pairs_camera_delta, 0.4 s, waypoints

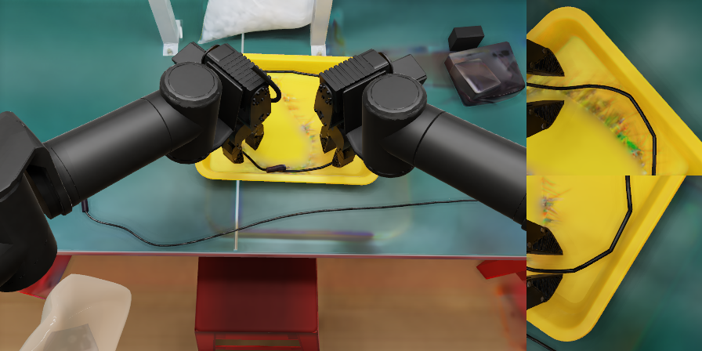R 133 -36 900, 1 35 94, 48 82 -31, 24. L -34 -48 903, 2 36 93, 70 -68 25, 30. Camera 855, -1 -35 -94

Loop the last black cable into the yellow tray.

R: position x=+22 y=-20 z=-60 rotation rx=-0.1 ry=-4.1 rz=-10.1 grip=+2 | L: position x=-28 y=-22 z=-59 rotation rx=+0.3 ry=+4.3 rz=+11.7 grip=+3
